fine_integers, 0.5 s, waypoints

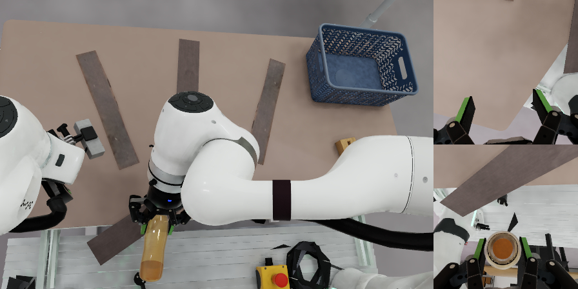R 198 186 109, -49 13 -86, -8 -99 -11, 52. L 316 407 105, 0 0 -100, -84 -54 0, 87. Camera 146 208 857, 31 -21 -93, -5 -98 20
19846,18565,10905,-29131,695,7707,5200,31563,40732,10482,-27605,14994,56,8718

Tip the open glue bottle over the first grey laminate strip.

24736,12579,13950,-30558,548,828,1238,31512,40695,10457,-27614,15001,64,8719
